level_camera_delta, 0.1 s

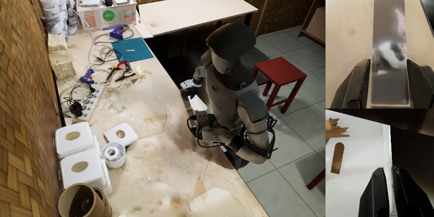R 165 917 951, -23 97 -11, -39 1 92, 6. L 161 845 660, -13 69 72, 99 2 16, 32. Camera 855, 0 73 68, 100 0 0

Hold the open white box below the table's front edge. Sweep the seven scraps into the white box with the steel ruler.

R517498513500500501494 L490496482500498498468
